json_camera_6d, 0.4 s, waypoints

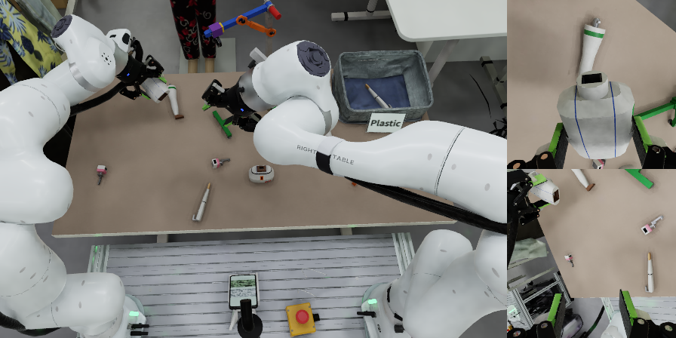R -89 -132 931, -55 14 82, 73 55 40, 62. L -302 -249 1190, 40 24 89, 74 -65 -16, 68. Camera 1093, -1 -45 -89
{"right": {"position": [-0.089, -0.132, 0.931], "rotation": [0.396, -0.822, 0.409, 0.735, 0.551, 0.396], "gripper": 0.062}, "left": {"position": [-0.302, -0.249, 1.190], "rotation": [-0.537, -0.722, 0.436, 0.742, -0.650, -0.164], "gripper": 0.068}}

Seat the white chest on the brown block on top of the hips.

{"right": {"position": [-0.088, -0.132, 0.931], "rotation": [0.396, -0.822, 0.409, 0.734, 0.551, 0.396], "gripper": 0.062}, "left": {"position": [-0.254, -0.224, 1.149], "rotation": [-0.003, -0.937, 0.349, 0.878, -0.170, -0.448], "gripper": 0.028}}
